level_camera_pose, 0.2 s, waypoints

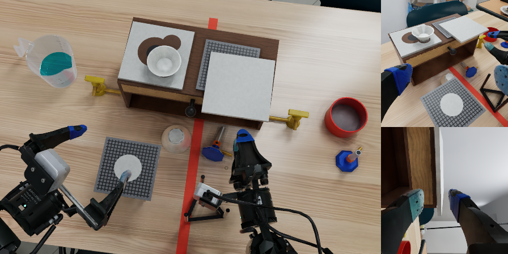R 88 758 233, -17 1 99, 2 -100 1, 28. L -130 664 180, 68 23 69, 71 0 -70, 94. Camera 899, 0 95 31, 100 0 0
R522690308483501599502400501028 L467666295568523569571500430094

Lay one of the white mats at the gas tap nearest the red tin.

R522690311482501598501400501026
